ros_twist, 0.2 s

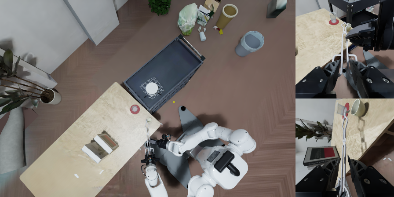R 395 228 100, 75 46 -47, -37 -30 -88, 19. L 334 299 110, 48 -39 -79, -63 -78 1, 22. Camera 493 166 1544, 12 -12 -99, -71 -71 0

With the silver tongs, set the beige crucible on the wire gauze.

right_twist: {linear: {x: 0.023, y: 0.013, z: -0.016}, angular: {x: 0.00, y: 0.00, z: 0.00}}
right_gripper: {position: 0.016}
left_twist: {linear: {x: 0.000, y: 0.000, z: 0.000}, angular: {x: 0.00, y: 0.00, z: 0.00}}
left_gripper: {position: 0.000}
